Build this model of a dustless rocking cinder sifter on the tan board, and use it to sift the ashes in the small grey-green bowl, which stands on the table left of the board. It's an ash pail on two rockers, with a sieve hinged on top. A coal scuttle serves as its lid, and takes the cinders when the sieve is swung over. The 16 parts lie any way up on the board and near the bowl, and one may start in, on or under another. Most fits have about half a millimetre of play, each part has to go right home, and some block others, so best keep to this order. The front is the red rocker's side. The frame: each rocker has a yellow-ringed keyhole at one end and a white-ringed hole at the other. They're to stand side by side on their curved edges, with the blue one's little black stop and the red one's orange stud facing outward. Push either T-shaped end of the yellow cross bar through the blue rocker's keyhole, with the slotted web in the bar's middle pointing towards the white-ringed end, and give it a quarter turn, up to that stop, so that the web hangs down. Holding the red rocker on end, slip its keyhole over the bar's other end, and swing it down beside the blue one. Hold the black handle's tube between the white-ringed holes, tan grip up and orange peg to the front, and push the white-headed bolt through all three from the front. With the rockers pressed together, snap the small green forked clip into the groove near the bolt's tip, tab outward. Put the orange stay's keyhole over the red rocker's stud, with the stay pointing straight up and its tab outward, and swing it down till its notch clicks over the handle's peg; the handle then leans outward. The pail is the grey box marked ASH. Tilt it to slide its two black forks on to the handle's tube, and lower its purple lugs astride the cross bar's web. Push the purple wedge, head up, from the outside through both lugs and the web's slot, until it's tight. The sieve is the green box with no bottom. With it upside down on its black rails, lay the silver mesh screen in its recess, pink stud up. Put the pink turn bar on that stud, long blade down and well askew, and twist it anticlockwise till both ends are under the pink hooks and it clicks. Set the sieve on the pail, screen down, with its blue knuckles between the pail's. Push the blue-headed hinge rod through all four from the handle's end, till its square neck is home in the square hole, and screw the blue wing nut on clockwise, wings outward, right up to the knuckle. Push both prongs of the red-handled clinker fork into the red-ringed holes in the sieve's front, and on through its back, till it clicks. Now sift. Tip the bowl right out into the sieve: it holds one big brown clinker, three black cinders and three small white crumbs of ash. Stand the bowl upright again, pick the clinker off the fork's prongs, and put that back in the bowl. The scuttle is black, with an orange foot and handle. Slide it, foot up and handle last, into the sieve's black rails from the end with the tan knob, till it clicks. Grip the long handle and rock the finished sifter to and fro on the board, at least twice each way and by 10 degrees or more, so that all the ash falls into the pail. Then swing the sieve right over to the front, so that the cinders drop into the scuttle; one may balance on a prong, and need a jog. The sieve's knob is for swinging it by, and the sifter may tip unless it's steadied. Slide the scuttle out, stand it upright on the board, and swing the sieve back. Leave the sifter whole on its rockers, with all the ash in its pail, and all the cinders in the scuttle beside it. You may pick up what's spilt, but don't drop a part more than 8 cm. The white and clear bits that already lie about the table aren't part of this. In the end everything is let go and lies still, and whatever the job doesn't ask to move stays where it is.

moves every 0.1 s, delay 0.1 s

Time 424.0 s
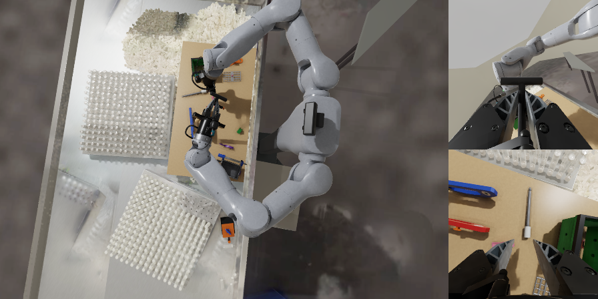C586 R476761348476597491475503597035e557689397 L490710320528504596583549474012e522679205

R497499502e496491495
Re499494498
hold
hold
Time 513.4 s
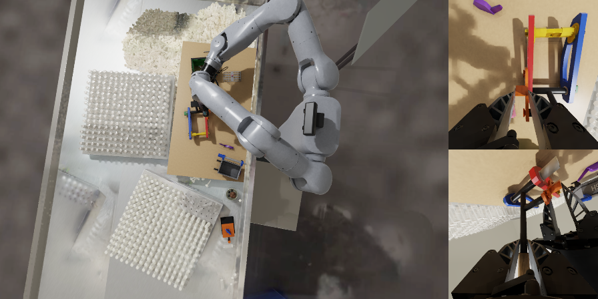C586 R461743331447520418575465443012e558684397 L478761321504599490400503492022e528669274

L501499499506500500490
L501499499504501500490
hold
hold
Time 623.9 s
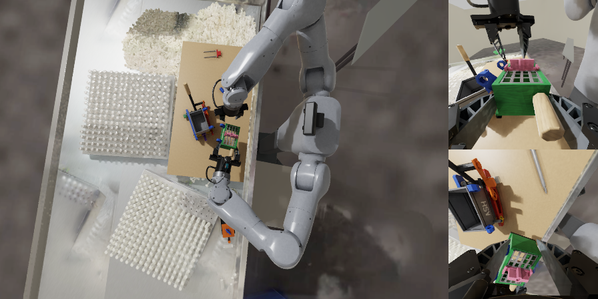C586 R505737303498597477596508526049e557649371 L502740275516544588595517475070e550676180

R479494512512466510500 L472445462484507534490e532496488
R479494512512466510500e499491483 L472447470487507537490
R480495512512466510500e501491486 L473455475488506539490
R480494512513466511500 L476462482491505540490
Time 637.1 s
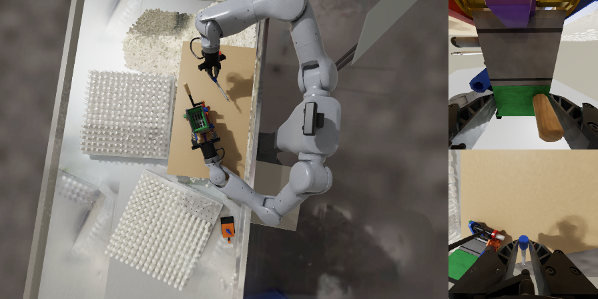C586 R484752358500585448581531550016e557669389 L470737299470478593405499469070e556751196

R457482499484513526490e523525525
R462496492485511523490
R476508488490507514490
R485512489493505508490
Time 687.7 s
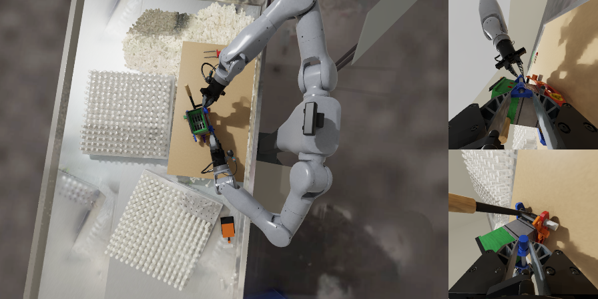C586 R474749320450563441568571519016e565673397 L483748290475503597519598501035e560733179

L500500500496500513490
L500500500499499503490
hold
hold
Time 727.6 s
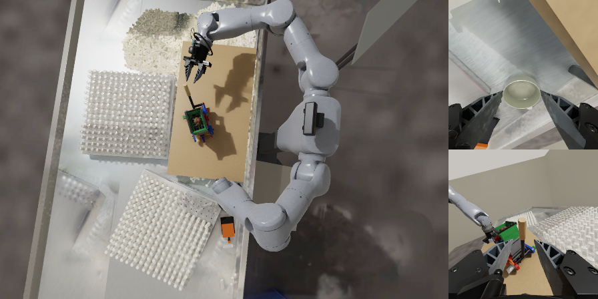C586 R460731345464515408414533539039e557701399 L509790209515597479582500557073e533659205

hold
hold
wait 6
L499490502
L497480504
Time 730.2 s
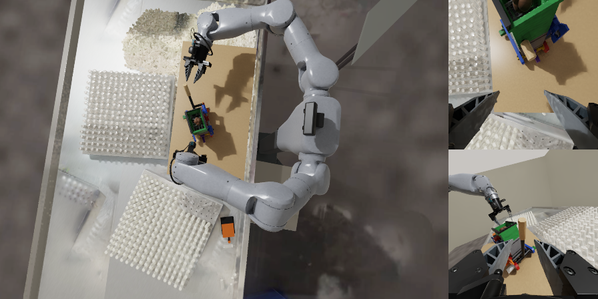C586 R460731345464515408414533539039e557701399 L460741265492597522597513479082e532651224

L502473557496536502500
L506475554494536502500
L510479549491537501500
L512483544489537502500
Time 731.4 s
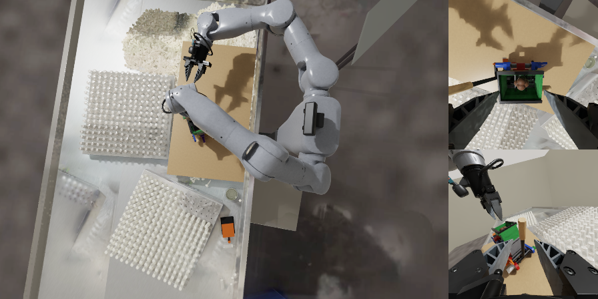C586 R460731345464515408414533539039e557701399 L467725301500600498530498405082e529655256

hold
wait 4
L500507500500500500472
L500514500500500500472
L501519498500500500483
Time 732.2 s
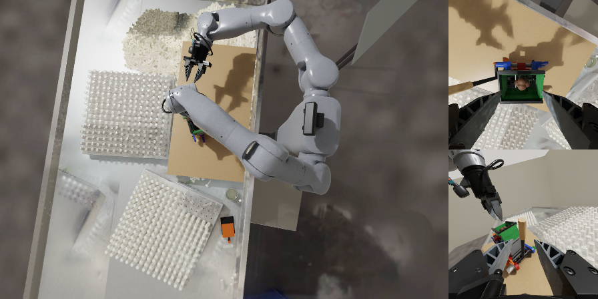C586 R460731345464515408414533539039e557701399 L467726301500600499530499404064e529655257

L501521498
L502524498
L501526498
L502523498
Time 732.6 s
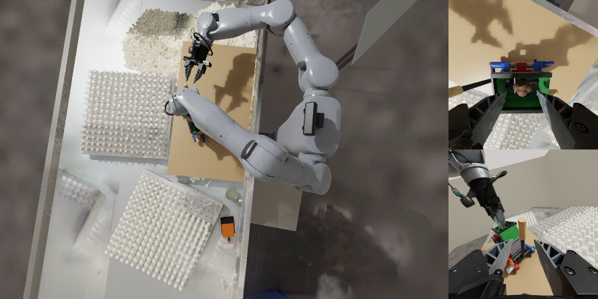C586 R460731345464515408414533539039e557701399 L467734301499600499529499404055e529655257

L502517498e500502505
L501510499e501500504
L500504499
hold
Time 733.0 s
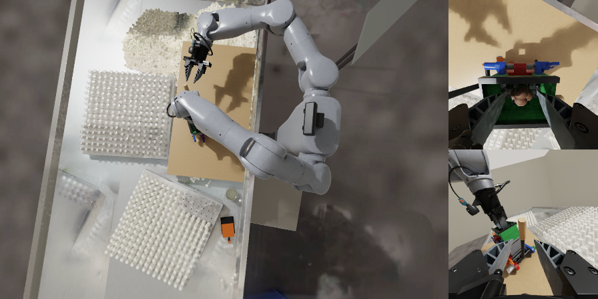C586 R460731345464515408414533539039e557701399 L467739301500600499530499404055e528656258

hold
hold
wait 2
L501501499500500500460
L501500499500500500460
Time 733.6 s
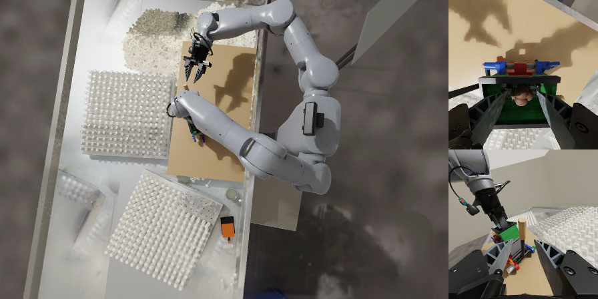C586 R460731345464515408414533539039e557701399 L467740301500600499530499404048e528656258

L500500500500500500460
L500500500500500500461
L500499500500500500461
L500500500500500500461
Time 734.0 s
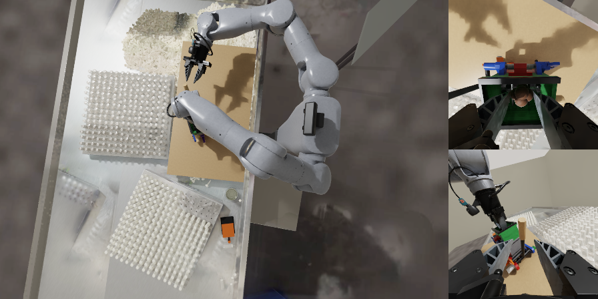C586 R460731345464515408414533539039e557701399 L467740301500600499529499404040e528656258

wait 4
L500490500
L500480500
L497465494501497501490
L494456487501494501490
L487470464502486503490
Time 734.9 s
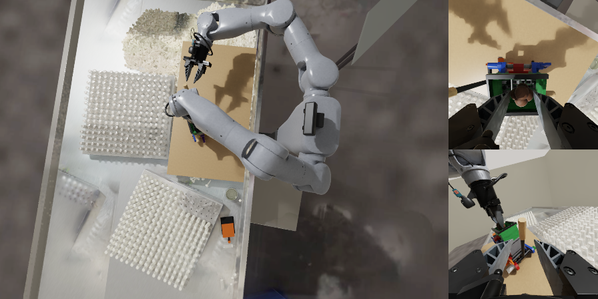C586 R460731345464515408414533539039e557701399 L467731299501600498532498405040e530654256

L482490446502479504490
L486503430501476502490
L489506432501477502490
L495510432501477502490e512487473
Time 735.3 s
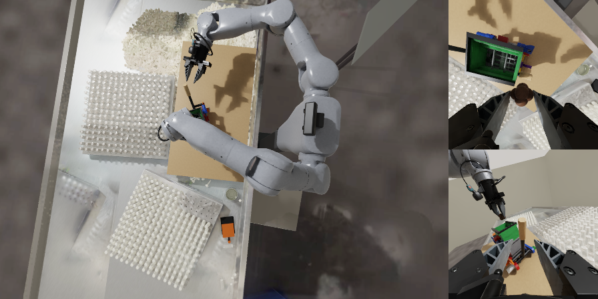C586 R460731345464515408414533539039e557701399 L461728278497600500557501418040e532649245

L499512432501478502490e512488475
L504515432500478501490
L507518433500478501490
L514523437501479501490
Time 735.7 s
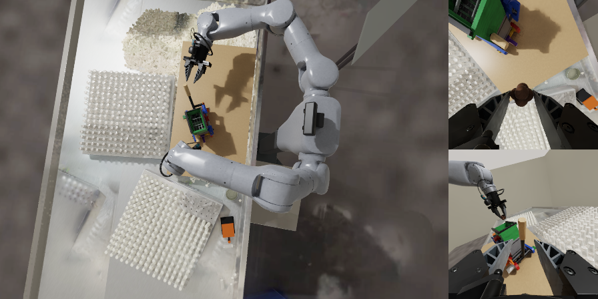C586 R460731345464515408414533539039e557701399 L461733251494600499579504439040e536646234

L518525439501480500490
L524529443501481499490
L527531447500481499490
L534535453500482499490
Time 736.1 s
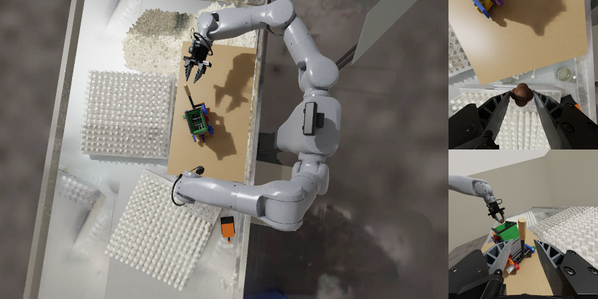C586 R460731345464515408414533539039e557701399 L468744228494600498593505464040e540644224

L537537457501483499490
L543541465501485497490
L546542471501486497490
L550543481501488497490e508506476
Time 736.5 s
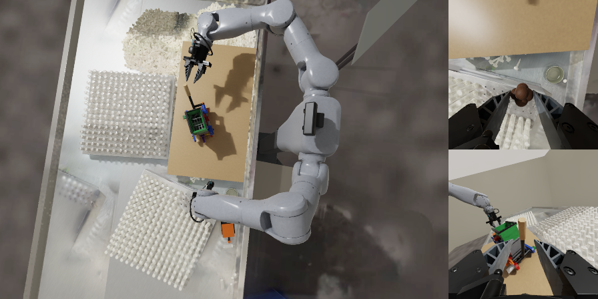C586 R460731345464515408414533539039e557701399 L482760211496600497599503486040e543645215

L552543487502489497490e506508476
L548539499503491497490
L544534503502493497490
L533525506502496498490
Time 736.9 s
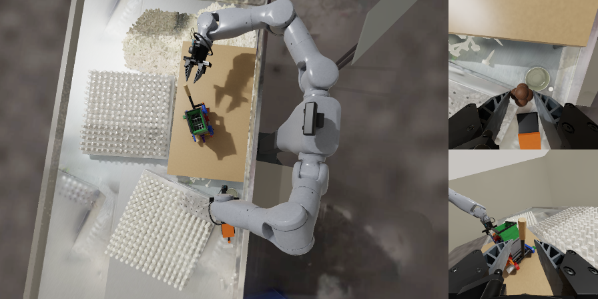C586 R460731345464515408414533539039e557701399 L500776207499600498600501500040e545647208

L525518506502497498490
L513509504
L506503502
hold
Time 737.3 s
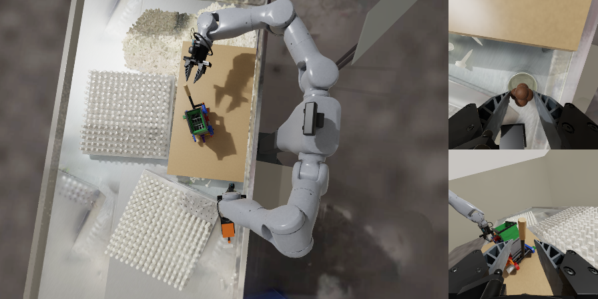C586 R460731345464515408414533539039e557701399 L508782209501600500600499503040e544649206

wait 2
L501505500
L501509500
L501511500
L500511500
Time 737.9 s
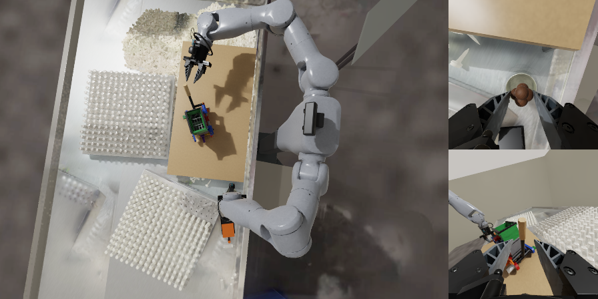C586 R460731345464515408414533539039e557701399 L509784209501600500600499504040e543650205

L500511500
L500511501
L500507501
L500503500
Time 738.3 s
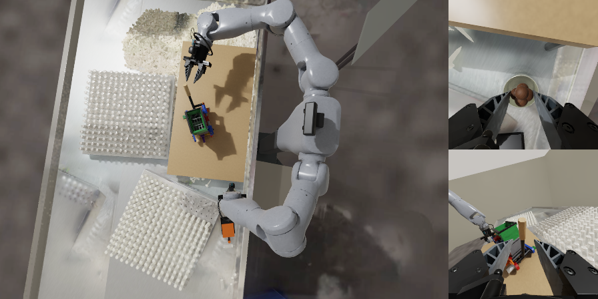C586 R460731345464515408414533539039e557701399 L509788209501600500600499504040e541652204

hold
hold
L499500500501500501514
L499500500501500501507
L499500500500500500506
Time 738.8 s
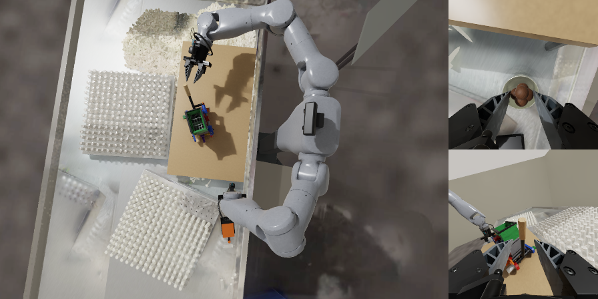C586 R460731345464515408414533539039e557701399 L509788209501600500600499504044e541653204

hold
hold
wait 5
L500489500
L500478499
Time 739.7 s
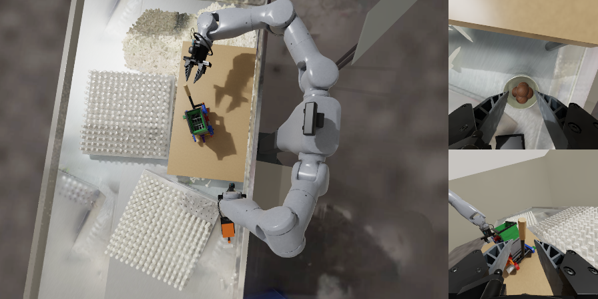C586 R460731345464515408414533539039e557701399 L509788209501600500600499504047e542652204

L498467486
L497462473
L494469452500498502500
L493478438499497502500
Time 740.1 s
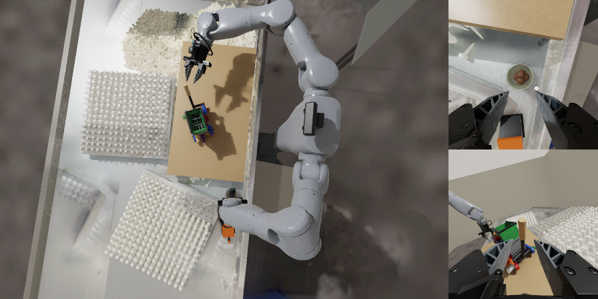C586 R460731345464515408414533539039e557701399 L509776201502600501600498503047e549647204

L495488431499496501500
L495493432500497501500
L496500431e504520472
L497505430499497501500e502526470
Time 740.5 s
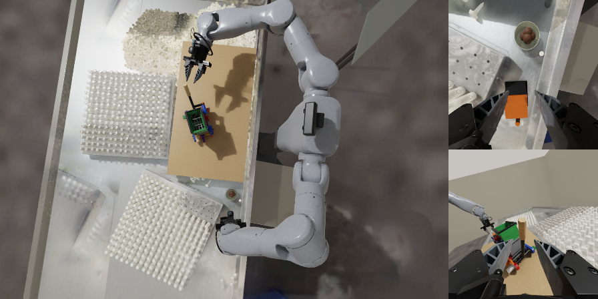C586 R460731345464515408414533539039e557701399 L506771175501600500600499505047e553649198

L498511439500497501500
L499514447
L500514461500498500500
L501512472
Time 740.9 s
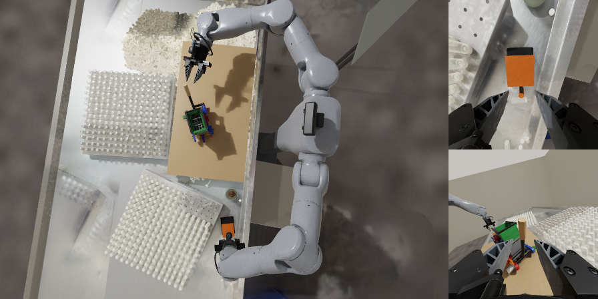C586 R460731345464515408414533539039e557701399 L505774152500600500600500508047e552658189

L501507487
L501504496
hold
hold
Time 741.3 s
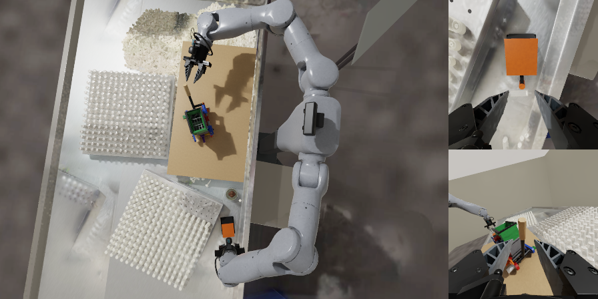C586 R460731345464515408414533539039e557701399 L505776147500600499600500509047e551662186

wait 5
R498501489 L501510500
R495503478 L501519500501499500500
R494503472 L502526500
R493503474 L500527500
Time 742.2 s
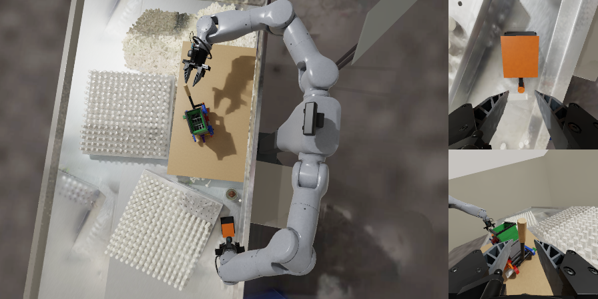C586 R459732341464515408414533540039e557701398 L505780147500600500600500509047e551665185

R495502480 L500521500
R497502485 L500515500
R498501492 L500507500
R499500496 L500503500
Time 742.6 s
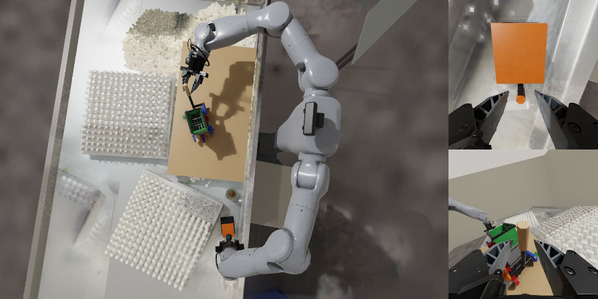C586 R456733333464515408414533539039e554702397 L505789147500600501600500510047e549670183

hold
hold
hold
R500500500500500501462 L500500500500500500460
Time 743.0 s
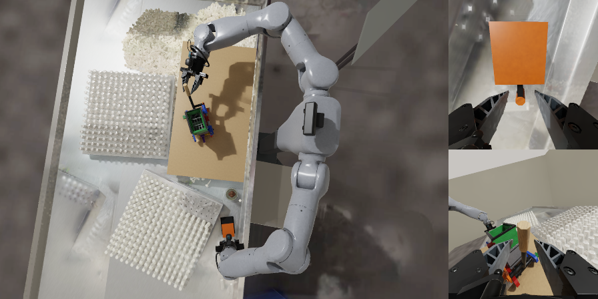C586 R456733333464515408414533539039e553702396 L506789147500600501600500510047e549671182

R500500500500500501462 L500500500500500500460
R500500500500500500476 L500500500500500500466
R500500500500500500484 L500500500500500500486
R500500500500500500484 L500500500500500500487
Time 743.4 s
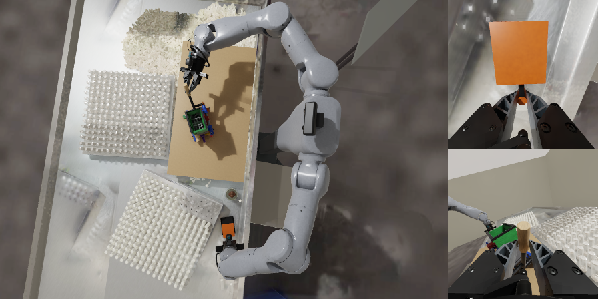C586 R456733333464515408414532539018e553702396 L506789147500600501600500510014e549670183

R500500500500500500484 L500500500500500500487
L500500500500500500487
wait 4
L500490501
L501480501
L507465509
L513457517500499501490
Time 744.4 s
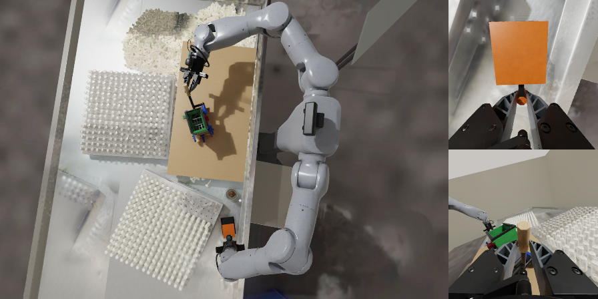C586 R456733333464515408414532539018e553702396 L507784148501600501600499510014e551666184

L517450528
L519447534499498500490
L516447540499497500490
L513449543e534461534
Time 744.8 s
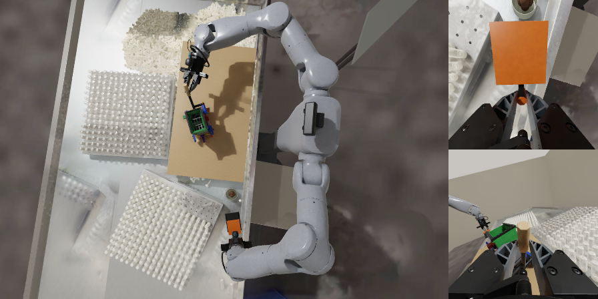C586 R456733333464515408414532539018e553702396 L513766160501600501599499513014e559650194

L509451546500498501490e535467534
L506453549
L502456551499498501490
L499458552
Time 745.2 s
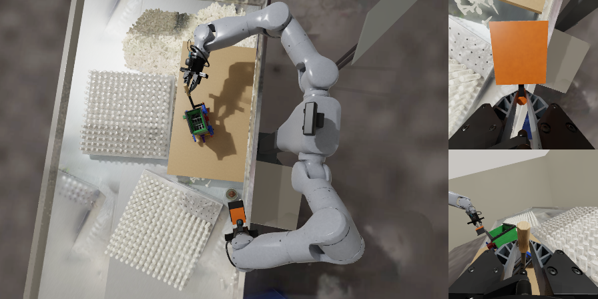C586 R456733333464515408414532539018e553702396 L517747179500600502599499517014e571637208

L494461554499499501490
L491464555499498501490
L487470557499498500490
L483474557498498500490
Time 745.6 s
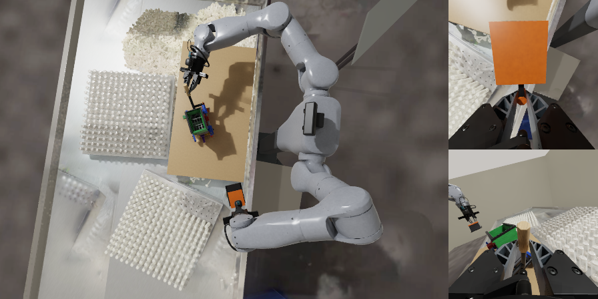C586 R456733333464515408414532539018e553702396 L515733201500600502598500521014e578631222

L478480557
L474483557499499500490e489498521
L470489557499498500490e480500519
L467493556
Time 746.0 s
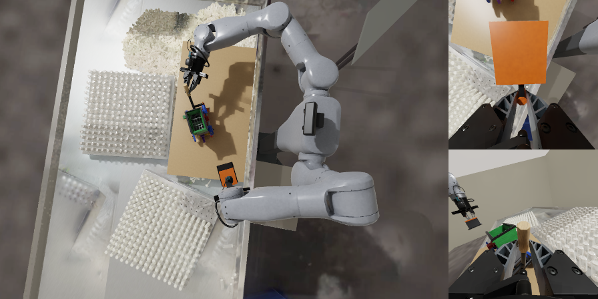C586 R456733333464515408414532539018e553702396 L505725225500600501597500525014e575630233

L464499554499499500490
L461502553
L463508544499499500490
L465512536
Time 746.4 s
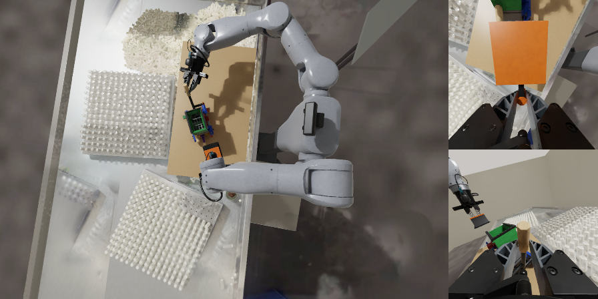C586 R456733333464515408414532539018e553702396 L491724246499600501596500527014e563632242

L473511525499499499490
L481509518
L491505509
L497502503
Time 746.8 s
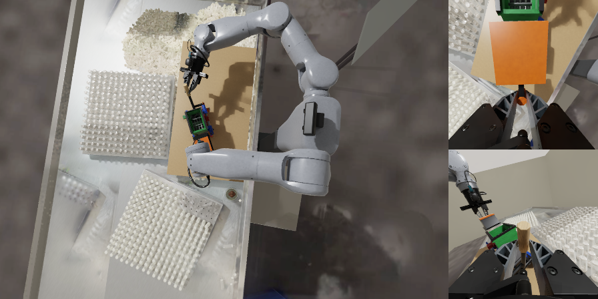C586 R456733333464515408414532539018e553702396 L481728255500600500596500529014e553635247

hold
hold
hold
R501499497502500501490 L499501504501501500490
R502498495504500502490 L498502508
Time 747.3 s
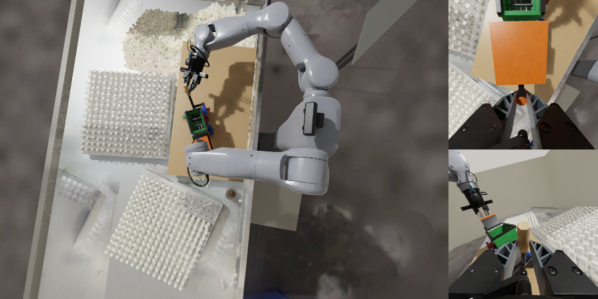C586 R456733333464515408414532539018e553702396 L481728256500600500596500528014e552636247

R503497493506500502490 L499502507
R503497493506500501490 L499501503
R502498496503500501490
hold
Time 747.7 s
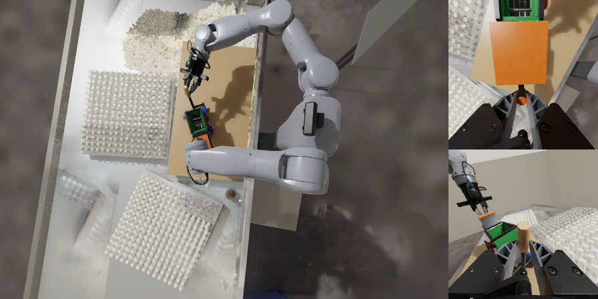C586 R457732330464520409413527541018e555700397 L480729258500600501596499528014e551636248

hold
hold
hold
hold
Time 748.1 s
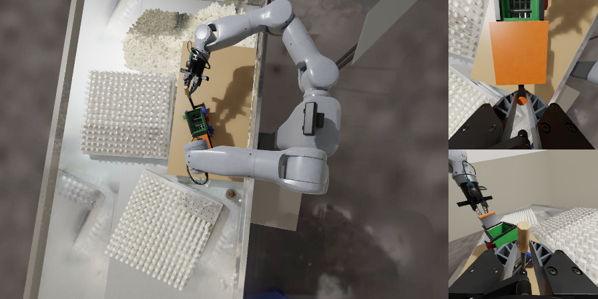C586 R457732330463521409413527541018e555699397 L480729258500600501596500528014e551636248

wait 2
L500501501501501500490
L500503502502501500490
L500502503
L500502504
L499501505
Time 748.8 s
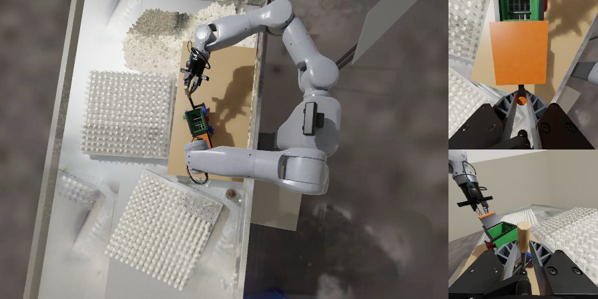C586 R457732330463521409413527541018e555699397 L480729259500600502596499527014e551636248

L499501504
L499501505
L499501506
L499501504
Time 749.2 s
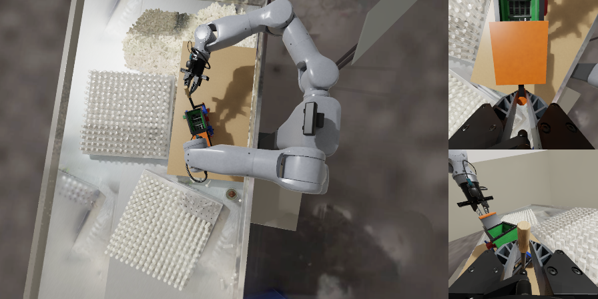C586 R457732330463521409413527541018e555699397 L479730261500600503596499527014e550637248

hold
hold
hold
L499500506
L497500512
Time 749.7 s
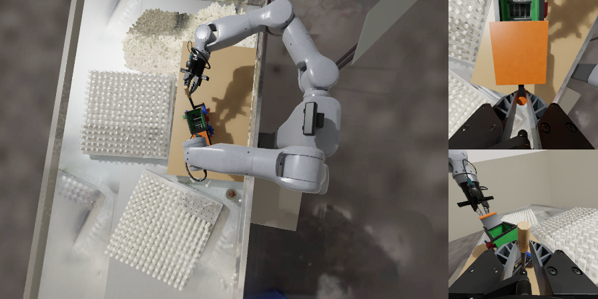C586 R457732330463521409413527541018e555699397 L479730261500600503596500527014e550637249

L495500515
L494500515
L495500513
L497500510
